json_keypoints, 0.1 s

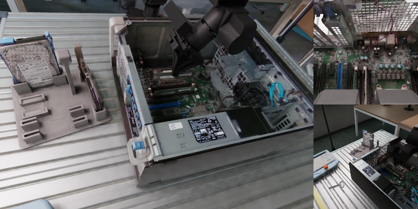R 340 191 98, 37 -46 -81, -82 -57 -6, 0. Camera 751 198 476, -60 -5 -80, -32 93 18
{"arm": {"points": [295.1, 245.9, 194.7, 348.1, 196.3, 98.6, 331.6, 185.0, 97.5]}}

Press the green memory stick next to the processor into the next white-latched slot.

{"arm": {"points": [299.3, 251.3, 173.9, 348.2, 199.6, 76.8, 331.7, 188.3, 76.6]}}
